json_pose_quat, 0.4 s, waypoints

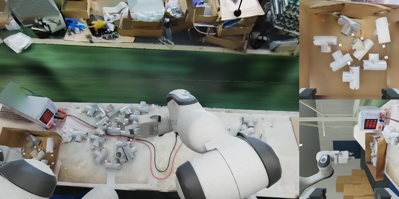R 339 110 237, -24 97 -1, -1 -1 -100, 51. L 200 642 204, 0 0 -100, 0 -100 0, 70. Camera 57 17 1114, 44 2 -90, 3 -100 -1
{"right": {"position": [0.339, 0.110, 0.237], "rotation": [0.699, -0.705, -0.082, 0.088], "gripper": 0.051}, "left": {"position": [0.200, 0.642, 0.204], "rotation": [0.002, -1.000, 0.001, 0.002], "gripper": 0.070}}

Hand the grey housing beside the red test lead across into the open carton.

{"done": true}
